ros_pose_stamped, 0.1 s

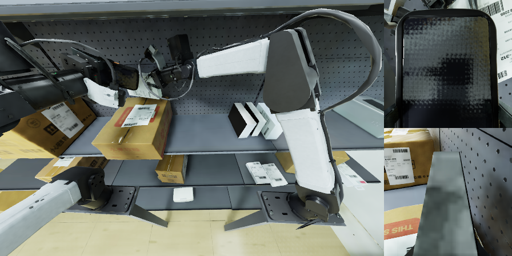R 386 215 243, 20 94 -26, 98 -20 1, 27. L 259 270 309, 97 -21 -12, -2 40 -91, 71. Camera -79 3 417, 71 4 -70, 4 -100 -2
right_pose: {position: {x: 0.3861, y: 0.2154, z: 0.2433}, orientation: {x: -0.613, y: -0.506, z: -0.473, w: 0.380}}
right_gripper: {position: 0.0272}
left_pose: {position: {x: 0.2588, y: 0.2696, z: 0.3095}, orientation: {x: -0.343, y: 0.664, z: -0.425, w: 0.510}}
left_gripper: {position: 0.0709}

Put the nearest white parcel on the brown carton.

right_pose: {position: {x: 0.3814, y: 0.2213, z: 0.2091}, orientation: {x: -0.619, y: -0.517, z: -0.452, w: 0.382}}
right_gripper: {position: 0.0116}
left_pose: {position: {x: 0.2588, y: 0.2711, z: 0.3074}, orientation: {x: -0.349, y: 0.665, z: -0.420, w: 0.509}}
left_gripper: {position: 0.0496}
